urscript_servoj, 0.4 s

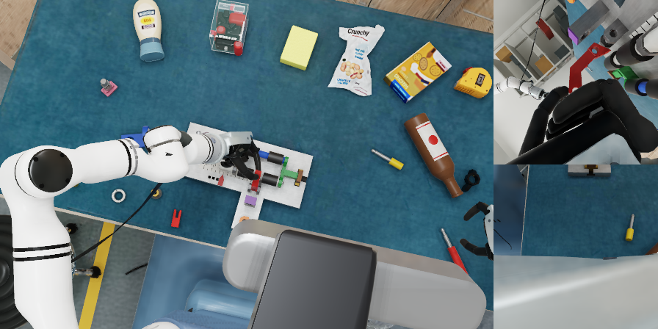R joints 4 -39 23 -105 -86 40 21, 333 -421 189, 4 58 -82, 100 -6 0, 36, tips -31 76 136, -35 127 135, -30 80 72, -46 83 67, -64 89 60. L joints -81 -76 -17 -80 -101 23 96, 374 14 115, -37 -89 -27, 67 -5 -74, 16, tips 33 84 132, 38 116 130, 32 81 71, 49 85 65, 65 90 57. Camera 194 1 1125, 19 4 -98, 20 -98 0
servoj([0.0752, -0.6890, 0.4085, -1.8243, -1.5024, 0.6941, 0.3616]) # right
rq_move(158) # right
set_thumb([-0.031, 0.076, 0.136]) # right
set_index([-0.035, 0.127, 0.135]) # right
set_middle([-0.030, 0.080, 0.072]) # right
set_ring([-0.046, 0.083, 0.067]) # right
set_little([-0.064, 0.089, 0.060]) # right
servoj([-1.4074, -1.3271, -0.2922, -1.3984, -1.7582, 0.3944, 1.6728]) # left
rq_move(211) # left
set_thumb([0.033, 0.084, 0.132]) # left
set_index([0.038, 0.116, 0.130]) # left
set_middle([0.032, 0.081, 0.071]) # left
set_ring([0.049, 0.085, 0.065]) # left
set_little([0.065, 0.090, 0.057]) # left

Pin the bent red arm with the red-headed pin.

rq_move(148) # right
servoj([-1.4079, -1.3390, -0.2750, -1.3994, -1.7335, 0.3773, 1.6468]) # left
rq_move(255) # left
